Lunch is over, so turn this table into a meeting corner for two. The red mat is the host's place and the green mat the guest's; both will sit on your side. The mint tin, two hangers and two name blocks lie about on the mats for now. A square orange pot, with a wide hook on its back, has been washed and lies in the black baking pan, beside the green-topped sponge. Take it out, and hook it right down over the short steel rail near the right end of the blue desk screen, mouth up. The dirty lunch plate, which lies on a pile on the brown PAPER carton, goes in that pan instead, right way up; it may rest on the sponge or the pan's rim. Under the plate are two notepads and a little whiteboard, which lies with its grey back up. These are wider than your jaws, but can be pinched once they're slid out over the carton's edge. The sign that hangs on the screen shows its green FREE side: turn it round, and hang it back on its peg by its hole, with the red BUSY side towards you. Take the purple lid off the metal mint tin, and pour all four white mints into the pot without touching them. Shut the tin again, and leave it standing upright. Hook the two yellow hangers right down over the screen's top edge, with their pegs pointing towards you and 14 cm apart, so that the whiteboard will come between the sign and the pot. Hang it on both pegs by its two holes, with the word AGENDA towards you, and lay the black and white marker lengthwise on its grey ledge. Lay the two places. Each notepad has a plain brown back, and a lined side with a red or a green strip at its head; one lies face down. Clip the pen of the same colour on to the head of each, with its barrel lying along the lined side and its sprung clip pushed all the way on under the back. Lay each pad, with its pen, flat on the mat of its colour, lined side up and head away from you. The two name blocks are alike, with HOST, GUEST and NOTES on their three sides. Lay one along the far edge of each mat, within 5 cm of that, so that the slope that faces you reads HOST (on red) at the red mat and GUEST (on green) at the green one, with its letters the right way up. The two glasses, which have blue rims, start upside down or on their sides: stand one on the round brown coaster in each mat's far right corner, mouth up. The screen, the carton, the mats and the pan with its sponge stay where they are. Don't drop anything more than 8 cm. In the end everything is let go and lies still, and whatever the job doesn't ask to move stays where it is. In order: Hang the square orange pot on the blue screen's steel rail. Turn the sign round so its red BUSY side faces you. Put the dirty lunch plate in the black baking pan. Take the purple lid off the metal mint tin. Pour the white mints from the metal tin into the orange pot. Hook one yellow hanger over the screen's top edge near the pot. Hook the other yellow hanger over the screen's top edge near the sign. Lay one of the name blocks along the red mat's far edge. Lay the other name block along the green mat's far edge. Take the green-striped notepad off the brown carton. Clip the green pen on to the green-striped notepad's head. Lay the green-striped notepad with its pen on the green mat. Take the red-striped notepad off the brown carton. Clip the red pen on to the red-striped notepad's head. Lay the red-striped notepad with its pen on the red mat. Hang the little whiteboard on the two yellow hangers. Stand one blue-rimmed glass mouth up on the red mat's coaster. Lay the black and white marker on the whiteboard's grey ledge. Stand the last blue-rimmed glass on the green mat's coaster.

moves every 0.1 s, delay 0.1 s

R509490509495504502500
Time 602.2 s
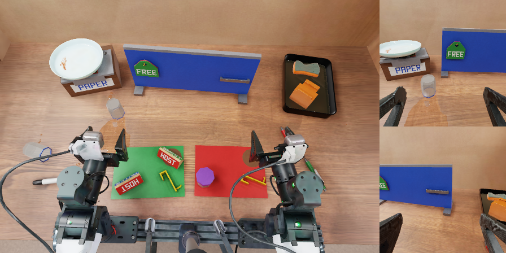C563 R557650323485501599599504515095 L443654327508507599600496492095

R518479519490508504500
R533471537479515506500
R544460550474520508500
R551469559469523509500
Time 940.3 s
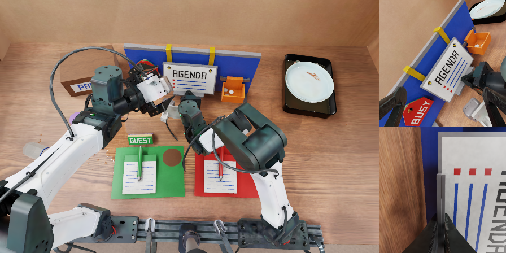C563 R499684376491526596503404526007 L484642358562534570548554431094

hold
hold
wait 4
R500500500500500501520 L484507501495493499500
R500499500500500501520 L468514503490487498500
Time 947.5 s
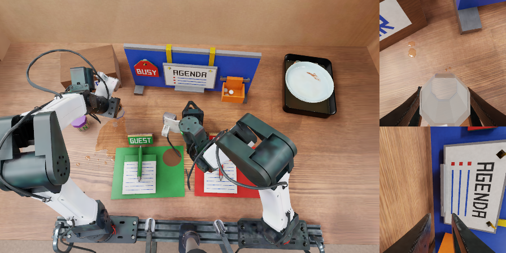C563 R501682362491526596503403526026 L434688365513586549597500474050

hold
hold
R505488497498497502540 L499476504502500500490
R511477494496495504540 L498451509505500501490
R515455485496490511540 L509435510503499495490
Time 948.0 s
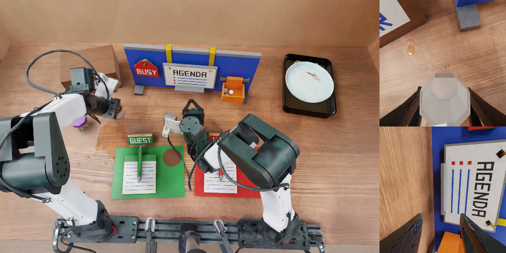C563 R502679360489528595501404528065 L434687362514588545597498474050

R515441478496487517527 L520425514503498489490
R516437468495482523516 L540440508493495479490
R514439461494478526500 L557457501484493470490
R517452452491473530500 L567465499479491464490
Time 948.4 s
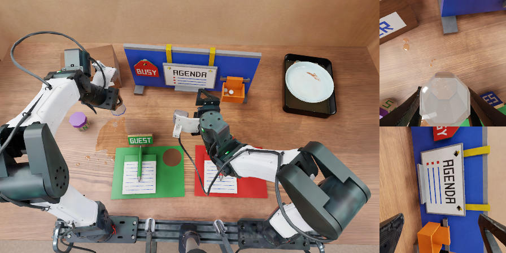C563 R510657350470526592515406531092 L443670359524591534596482479050

R516462444489469533500 L571470498476489461490
R513487441489466534500 L572468496474488460490
R507505441489464534500 L573464495474487459490
R485516468489471522500 L574462495473487459490
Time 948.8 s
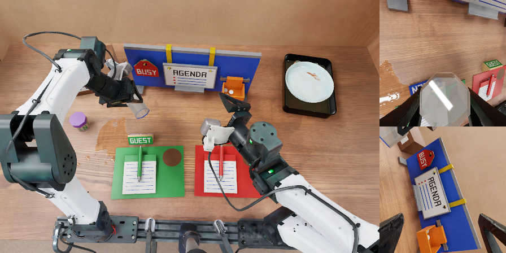C563 R519645333441509580538415537092 L464663353552585510585448501050

R465513493489478511500 L575461493471488458490
R470506504491488505500 L574461489470488457490
R482503506493494502500 L572461484469488457490
R493496502497498503500 L559471485470490464490
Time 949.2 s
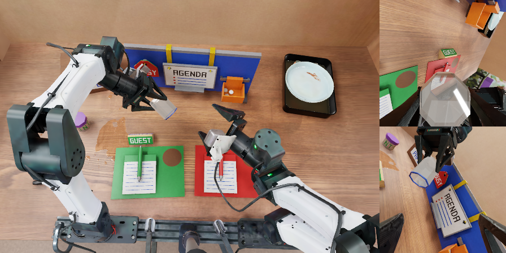C563 R513650331428510569537422551092 L486656348578562496560425528050

R497500500498498502500 L547479486471491471490
R497501501498499501500 L528480493480494480490
R498502501497499501500 L515481495486496487490
R498503501497499500500 L507481498493499491490
